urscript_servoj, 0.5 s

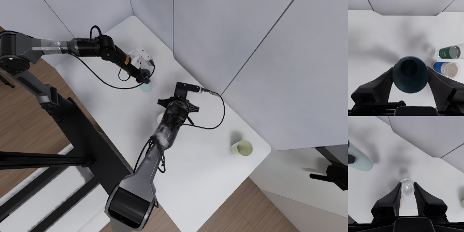R joints 24 103 -82 9 45 -17, 415 -105 191, 39 31 -87, 59 -81 -2, 28. L joints -25 101 -78 -4 47 -18, 386 112 170, 33 -24 -92, -12 -97 21, 70. Camera 232 -269 832, 19 20 -96, 74 -67 0
servoj([0.4180, 1.8048, -1.4365, 0.1496, 0.7780, -0.3049]) # right
rq_move(182) # right
servoj([-0.4415, 1.7685, -1.3575, -0.0763, 0.8134, -0.3142]) # left
rq_move(75) # left

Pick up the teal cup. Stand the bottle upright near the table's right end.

servoj([0.2845, 1.6349, -1.2505, 0.0581, 0.7048, -0.1403]) # right
rq_move(255) # right
servoj([-0.3612, 1.7443, -1.4567, -0.3450, 0.9704, -0.3231]) # left
rq_move(178) # left
